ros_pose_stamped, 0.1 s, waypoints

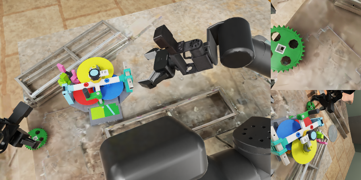R 389 -115 327, 43 69 -58, 85 -53 0, 107. L 415 367 44, 17 -19 -97, -77 -64 -1, 106. Camera 12 44 877, 48 -18 -86, -35 -94 0
right_pose: {position: {x: 0.3891, y: -0.1147, z: 0.3268}, orientation: {x: -0.776, y: -0.432, z: -0.403, w: 0.221}}
right_gripper: {position: 0.1066}
left_pose: {position: {x: 0.4152, y: 0.3666, z: 0.0443}, orientation: {x: 0.899, y: -0.420, z: 0.117, w: 0.051}}
left_gripper: {position: 0.1060}

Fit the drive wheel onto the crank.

right_pose: {position: {x: 0.3884, y: -0.1145, z: 0.3260}, orientation: {x: -0.776, y: -0.434, z: -0.400, w: 0.223}}
left_pose: {position: {x: 0.4162, y: 0.3579, z: 0.0192}, orientation: {x: 0.900, y: -0.419, z: 0.111, w: 0.053}}
left_gripper: {position: 0.1064}
